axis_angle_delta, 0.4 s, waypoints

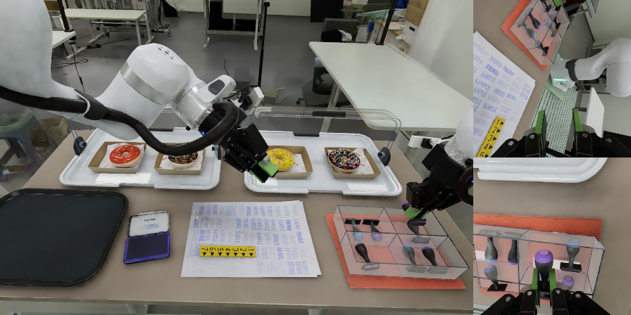R 346 -425 85, 0 18 -98, 4 -98 -18, 14. L 344 -67 203, -46 -73 -50, -41 -32 85, 37. Camera -65 3 573, 78 -1 -63, 1 -100 3

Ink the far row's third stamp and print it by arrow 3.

right position: -1.8 13.0 8.9; rotation: 0.08 -0.48 0.87 19.8; gripper: 0.0
left position: 0.0 0.0 0.0; rotation: 0.89 -0.41 0.19 0.1; gripper: 3.8
